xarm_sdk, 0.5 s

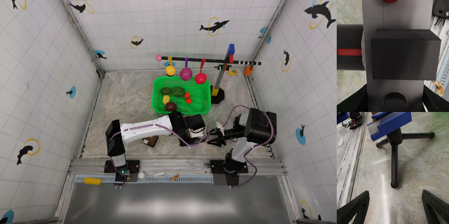R 158 -206 40, -1 89 -45, 94 -14 -31, 64. L 108 -69 153, 5 -23 -97, -97 -23 0, 40. Camera -177 1 945, 50 4 -87, 1 -100 -4
right.set_servo_cartesian([158.4, -206.4, 40.2, -145.5, -56.7, 51.5])
right.set_gripper_position(570)
left.set_servo_cartesian([107.7, -68.8, 153.0, 179.9, -13.6, -77.0])
left.set_gripper_position(355)

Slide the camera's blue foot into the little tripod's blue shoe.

right.set_servo_cartesian([158.2, -182.2, 31.1, -145.1, -56.7, 51.0])
right.set_gripper_position(353)
left.set_servo_cartesian([113.6, -65.1, 146.7, 180.3, -13.6, -77.2])
left.set_gripper_position(0)
